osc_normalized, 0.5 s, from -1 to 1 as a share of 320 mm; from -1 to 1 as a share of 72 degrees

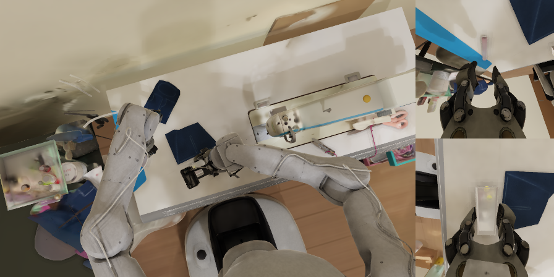R 350 81 39, -7 42 -91, 98 18 1, 47. L 452 266 79, -29 22 -93, -61 -79 1, 30. Camera 370 56 1132, 6 -2 -100, -28 -96 0

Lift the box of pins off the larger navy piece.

[-0.007, -0.002, -0.038, 0.000, 0.000, 0.000, 0.42, 0.000, 0.000, 0.000, -0.001, 0.000, 0.000, 0.50]
